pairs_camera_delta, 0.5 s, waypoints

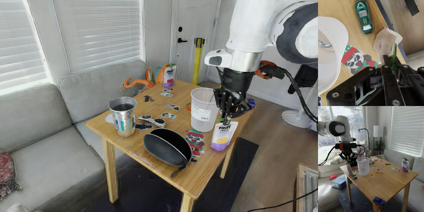R 204 43 553, -2 85 53, 37 49 -78, 10. Camera 441, 1 -85 -53

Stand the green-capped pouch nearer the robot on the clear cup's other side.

position x=+7 y=-146 z=-70 rotation rx=+0.1 ry=+0.7 rz=-0.2 grip=-10
